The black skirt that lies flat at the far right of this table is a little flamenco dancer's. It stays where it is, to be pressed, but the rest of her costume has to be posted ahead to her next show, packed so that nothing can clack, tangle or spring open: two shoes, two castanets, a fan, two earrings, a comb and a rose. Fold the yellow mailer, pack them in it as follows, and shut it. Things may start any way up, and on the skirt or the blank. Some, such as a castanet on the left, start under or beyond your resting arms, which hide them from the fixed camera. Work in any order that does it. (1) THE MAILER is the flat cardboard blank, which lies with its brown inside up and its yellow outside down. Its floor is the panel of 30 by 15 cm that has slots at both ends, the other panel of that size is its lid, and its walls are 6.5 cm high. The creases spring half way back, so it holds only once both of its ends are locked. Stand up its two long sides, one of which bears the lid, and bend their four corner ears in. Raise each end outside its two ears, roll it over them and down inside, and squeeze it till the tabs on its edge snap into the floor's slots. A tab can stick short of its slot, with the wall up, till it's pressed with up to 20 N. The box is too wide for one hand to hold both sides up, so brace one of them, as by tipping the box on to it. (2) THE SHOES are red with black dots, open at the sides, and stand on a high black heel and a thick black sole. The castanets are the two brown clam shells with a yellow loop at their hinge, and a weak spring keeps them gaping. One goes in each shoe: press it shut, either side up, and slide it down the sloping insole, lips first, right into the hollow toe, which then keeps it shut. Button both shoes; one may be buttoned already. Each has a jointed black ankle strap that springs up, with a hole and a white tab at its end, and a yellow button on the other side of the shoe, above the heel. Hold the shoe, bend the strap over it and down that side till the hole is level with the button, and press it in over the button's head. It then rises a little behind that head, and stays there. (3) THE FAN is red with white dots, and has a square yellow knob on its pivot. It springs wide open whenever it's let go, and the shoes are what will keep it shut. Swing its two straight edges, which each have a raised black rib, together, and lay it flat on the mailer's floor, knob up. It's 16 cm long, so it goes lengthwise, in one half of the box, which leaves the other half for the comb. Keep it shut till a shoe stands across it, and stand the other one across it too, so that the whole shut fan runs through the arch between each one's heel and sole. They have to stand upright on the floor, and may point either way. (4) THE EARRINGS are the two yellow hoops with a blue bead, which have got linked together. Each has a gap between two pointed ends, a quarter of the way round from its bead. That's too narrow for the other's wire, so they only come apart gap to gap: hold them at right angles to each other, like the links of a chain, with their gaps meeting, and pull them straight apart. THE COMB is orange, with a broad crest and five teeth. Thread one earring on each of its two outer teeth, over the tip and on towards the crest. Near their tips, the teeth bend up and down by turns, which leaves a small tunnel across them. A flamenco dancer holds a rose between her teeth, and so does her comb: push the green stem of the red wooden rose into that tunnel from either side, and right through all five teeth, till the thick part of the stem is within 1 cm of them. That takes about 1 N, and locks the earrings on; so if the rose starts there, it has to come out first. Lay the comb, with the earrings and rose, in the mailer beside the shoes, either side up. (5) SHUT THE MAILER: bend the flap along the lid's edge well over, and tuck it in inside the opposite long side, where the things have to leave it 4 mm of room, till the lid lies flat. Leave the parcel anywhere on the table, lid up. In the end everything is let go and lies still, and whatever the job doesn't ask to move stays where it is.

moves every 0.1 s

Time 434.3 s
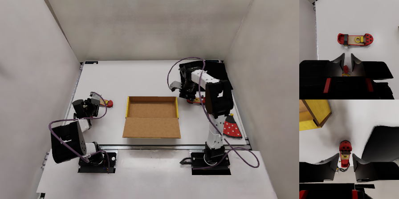C556 R567722401499600507516493598043 L408719385503550587594529480023

R500503502
R500501502
R500500502
R500500502
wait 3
R500500502
hold
hold
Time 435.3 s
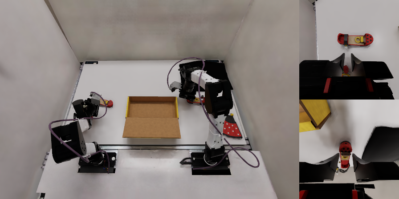C556 R567723402499600507516494598043 L408719385503550587594529480023

hold
hold
hold
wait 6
R501500499499500500494
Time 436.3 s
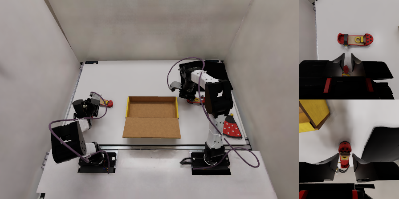C556 R567723402499600507516493598043 L408719385503550587594529480023

R501500499499500500494
R501500499499500500489
R501500499499500500489
R501500499499500500489
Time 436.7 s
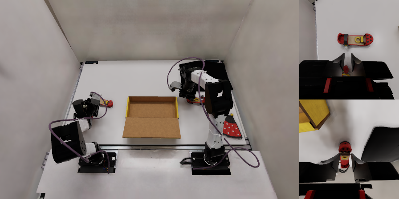C556 R567723402499600507516493598035 L408719385503550587594529480023

R501500499499500500489
R500500499499500500494
R500500499499500500494
R500500499500500500494
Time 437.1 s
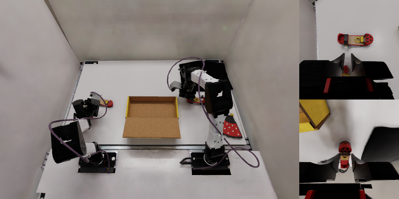C556 R567723402499600507516493598035 L408719385503550587594529480023

R500500499500500500504
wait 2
R504499498500501500500
R507498497500502500500
R509497497
R510496496500503500500
R512496495500504500500
R514495494500504500500
R512495494500503500500
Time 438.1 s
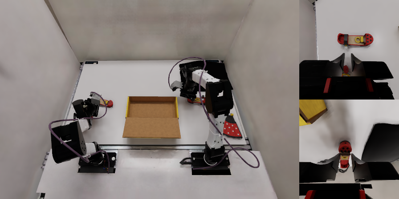C556 R569723402500600507518493598035 L408719385503550587594529480023

R509495493
R506495493
R505495493
R505495493
R505495493
